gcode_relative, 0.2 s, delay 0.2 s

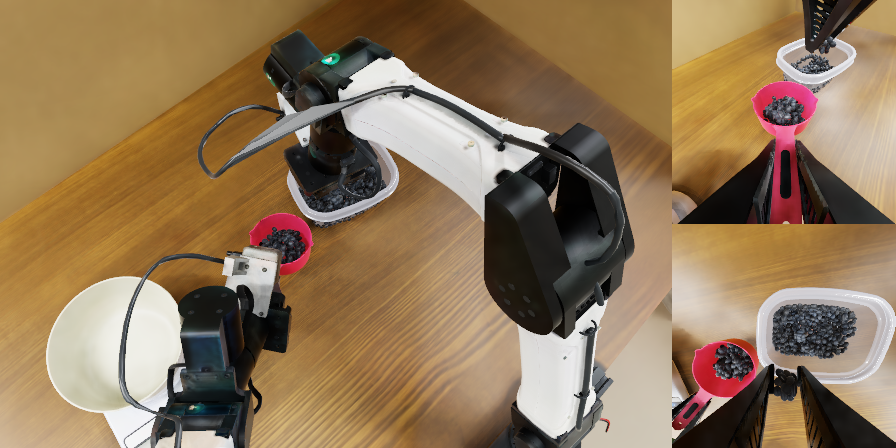R 420 -275 115, 15 0 -99, -21 -98 -4, 20. L 374 -128 84, 48 -67 -56, -81 -58 0, 19. Camera 145 -44 745, 32 -29 -90, -68 -74 0

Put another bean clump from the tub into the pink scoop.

T1 G91 G1 X-2.0 Y24.2 Z-11.8 A2.3 B1.6 C2.1 S18.8
T2 G91 G1 X0.0 Y0.0 Z0.0 A0.0 B0.0 C0.0 S0.0
